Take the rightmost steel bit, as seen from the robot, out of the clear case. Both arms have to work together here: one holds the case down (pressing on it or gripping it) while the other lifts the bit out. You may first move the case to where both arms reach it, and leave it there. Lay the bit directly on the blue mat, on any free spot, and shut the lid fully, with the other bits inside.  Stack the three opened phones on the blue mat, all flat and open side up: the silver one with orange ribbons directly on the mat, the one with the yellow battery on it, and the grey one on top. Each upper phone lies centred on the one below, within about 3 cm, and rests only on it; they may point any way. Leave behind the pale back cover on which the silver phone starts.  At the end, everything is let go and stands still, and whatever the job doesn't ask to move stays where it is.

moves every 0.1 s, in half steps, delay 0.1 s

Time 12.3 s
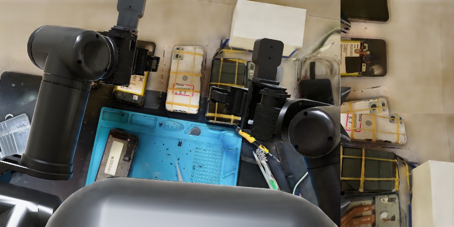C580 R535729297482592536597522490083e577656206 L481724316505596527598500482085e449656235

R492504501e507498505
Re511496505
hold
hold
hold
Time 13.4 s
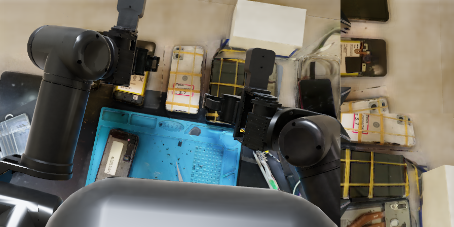C580 R533731293482592536597523490083e578656204 L481724316505596527598500482085e449656235

R510510497
R514506496
R520502496
R522502495
R522500497
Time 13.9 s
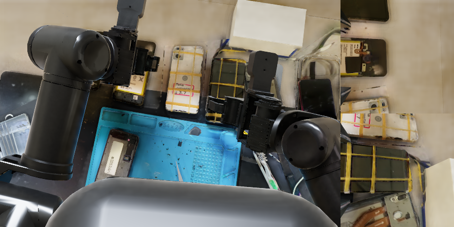C580 R536732293482592536597523491083e581655204 L481724316505596527598500482085e449656235

R522500497
R514492498
R506484497
R510476501
R523472503500498498500
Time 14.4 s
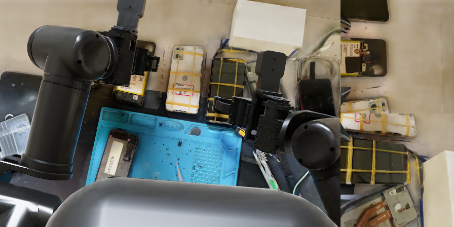C580 R539730292482592536597523491083e584655203 L481724316505596527598500482085e449656235

R544482501501492488500
R556492499502484482500
R560498495502482480500
R558498495502482480500
R558500493502482480500
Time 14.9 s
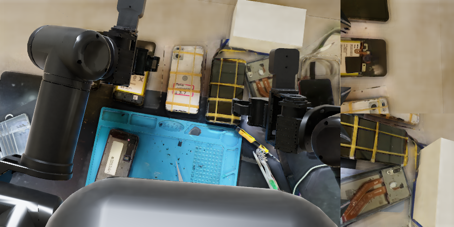C580 R553728291491594534600508503083e591651204 L481724316505596527598500482085e449656235

R560498493502482480500
R534498496501488490500
R510498501
R498500500
hold
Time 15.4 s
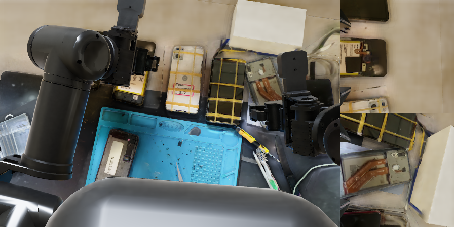C580 R560727290496594534599500511083e597648205 L481724316505596527598500482085e449656235

hold
R499500506500498500500 L500504502
R499502510500496500500 L500510502
R499502512500494498500 L498510502
R499502510500494498500 L496512502e473496511
R499502512500494500500 L497512504e467496514
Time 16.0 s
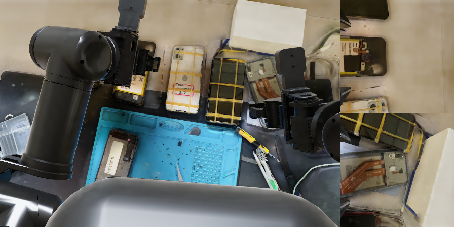C580 R560728292495594534599500514083e597648208 L482726317506596527598499482085e449656236

R501502510 L492514501
R501502512500494500500 L498512502
R499502512498492500500 L498512502
R503502512 L496510502e473494513
R501502512500496498500 L496512502e468492518
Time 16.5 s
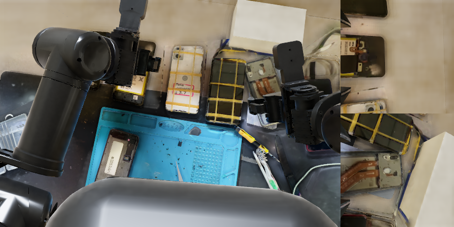C580 R560728296493594533598500519083e598647212 L483729317506596527598499482085e444655238

R498504512500494500500 L490516503
R497502510 L498512502
R501500512500494500500 L498510502
R499502512500492500500 L496512502e478492515
R501502512 L496512500e474492515
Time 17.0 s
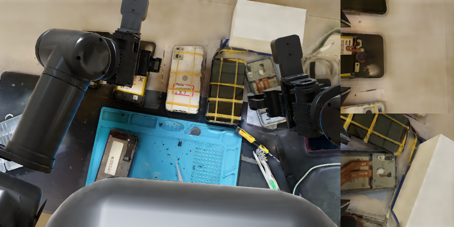C580 R559729299491594533597501525083e598646215 L483732318506596527598499482085e441654240

R501506510500496498500 L490514501
R499508508 L498512500
R497506504 L496508500
R498508502 L496510500
R498512500 L496512500e483492512
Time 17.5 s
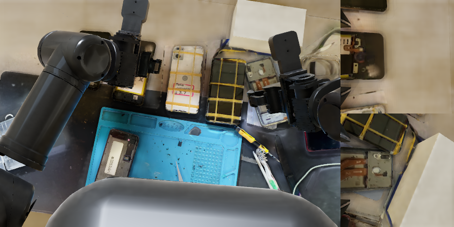C580 R560730300491594533596500526083e598645217 L482734318505596527598500482085e438653242

R498510500 L496510499e481492512
R498512498 L490506501
R498512500
R498510498
R496510500
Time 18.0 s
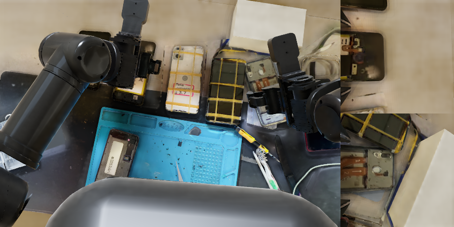C580 R560733300491594533596500526083e597646218 L482736318505596527598500482085e436652244

R498514500
R498510498 Le485494510
R498504498500500500477 L500500500500502500476e487494510
R498502500500500500477 L494500501500502502476
R498502498500500500484 L502500498500500500483
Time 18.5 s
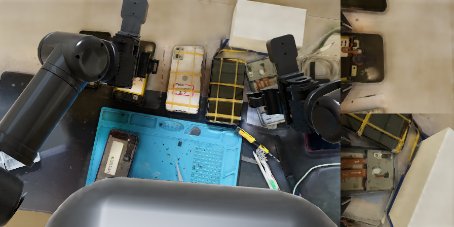C580 R559734301491594533596500526077e597646218 L481736318505596527598501481075e435651245

R498502498500500500484 L504500498500500498487
R498502498500500500484 L504500498500500498487
L500500500500500500487
hold
hold
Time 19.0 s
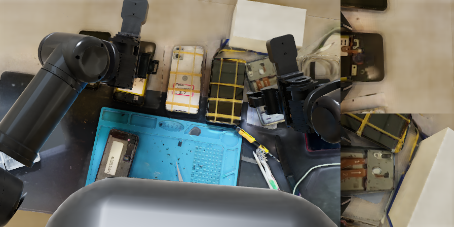C580 R559734301491594533596499526077e597646218 L482736318505596527598500481075e434651244

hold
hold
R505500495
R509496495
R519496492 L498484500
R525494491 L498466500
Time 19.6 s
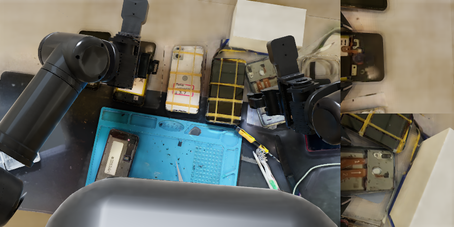C580 R560734300491594533596500527077e598646217 L482735318505596527598500481075e434651244

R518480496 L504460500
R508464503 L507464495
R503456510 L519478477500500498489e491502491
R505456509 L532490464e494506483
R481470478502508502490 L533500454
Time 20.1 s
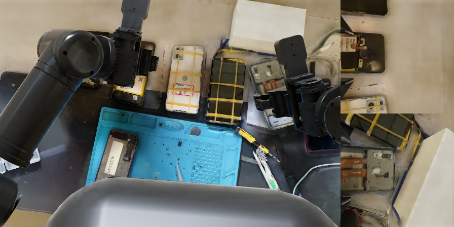C580 R562728298491594532596500527077e600644215 L484727315505596528598500482061e433652243

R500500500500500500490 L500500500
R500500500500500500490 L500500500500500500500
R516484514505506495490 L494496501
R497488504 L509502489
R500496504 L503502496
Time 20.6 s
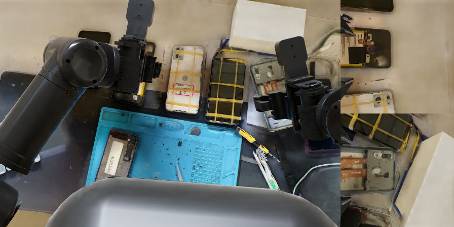C580 R562727296493594533597499524077e600645213 L485727313504596528598501482061e432653241

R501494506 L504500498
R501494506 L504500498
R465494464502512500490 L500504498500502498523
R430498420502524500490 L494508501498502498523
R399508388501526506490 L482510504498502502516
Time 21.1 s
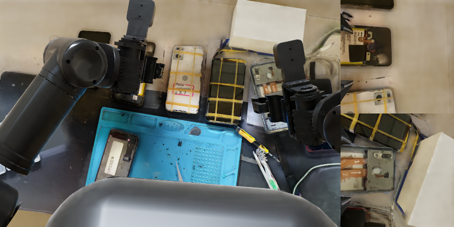C580 R555726290498593536599497515077e596648205 L485728313506596527598499481080e432652241

R405510387501528506490 L481508508
R408508389501528506490 L483508508
R407506387500528504490e419510387 L485508506500502500500
R412508394499526504490e425500398 L489506505e483492510
R415510400499524504490 L493502505e487492510
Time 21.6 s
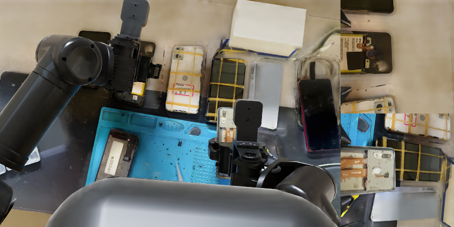C580 R533727264505593538599499489077e580653182 L482730314506596527598499480084e430651243

R455516443500512502490 L496500502
R479524474
R504526500
R500524500
R500514500e510502513
